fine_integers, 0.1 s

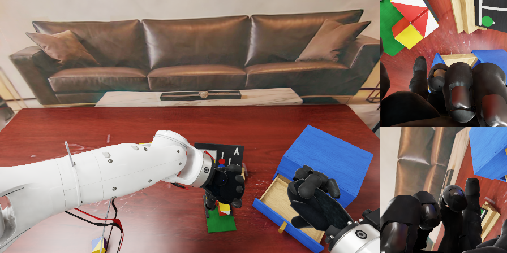R 408 -297 212, 54 -73 -43, -83 -54 -14, 45, tips -61 -128 167, -32 -177 166, -30 -151 102, -14 -149 95, -3 -130 70. L 451 -94 68, -3 5 -100, 17 -98 -5, 47, tips -37 128 203, -18 176 195, -1 133 118, 2 131 100, 14 126 83. Camera 165 -9 616, 73 1 -68, 1 -100 0
40849,-29738,21243,20198,-12188,13764,4466,-6101,-12757,16734,-3245,-17733,16595,-3026,-15076,10172,-1378,-14920,9519,-261,-13009,6953,45104,-9427,6812,-30819,-2644,390,4733,-3679,12788,20324,-1808,17615,19496,-78,13328,11805,217,13130,9959,1417,12600,8332

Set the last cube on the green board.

40860,-29751,21242,20199,-12173,13765,4790,-6033,-12808,16742,-3179,-17644,16557,-3027,-15076,10171,-1386,-14915,9507,-262,-13009,6951,44279,-6707,7217,-30453,-4490,287,5026,-3639,12816,20318,-1777,17571,19481,-89,13326,11787,216,13130,9959,1430,12593,8350
